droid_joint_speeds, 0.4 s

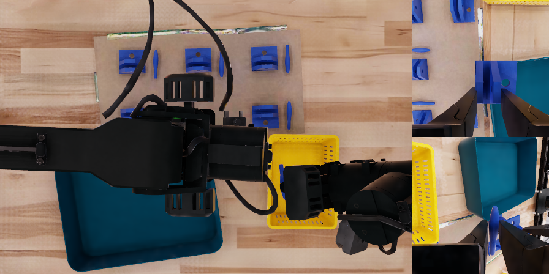R joints 18 73 51 -25 6 -77, -84 -114 190, -10 68 -73, 1 73 68, 8. L joints -3 122 115 -73 -1 -2, -24 9 165, 0 -17 -99, -100 1 0, 20. Camera 3 1 857, -3 0 -100, -1 -100 0

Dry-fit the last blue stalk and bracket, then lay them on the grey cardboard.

[-0.15, -0.08, -0.69, 1.39, 0.09, 1.37, 1.00, -0.01, -0.01, -0.02, 0.01, 0.00, -0.03, 0.90]
